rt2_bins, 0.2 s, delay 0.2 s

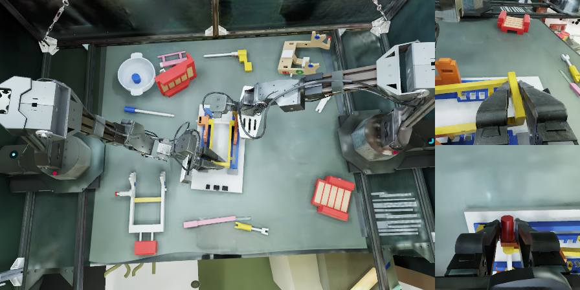R 77 -74 46, 4 12 -99, -98 17 -2, 16. L -52 6 67, -23 -94 -26, -97 20 14, 10. Camera -204 20 861, 26 -1 -97, -6 -100 -1

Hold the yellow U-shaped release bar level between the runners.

0 128 128 128 128 128 129 124 127 128 128 128 128 128 255
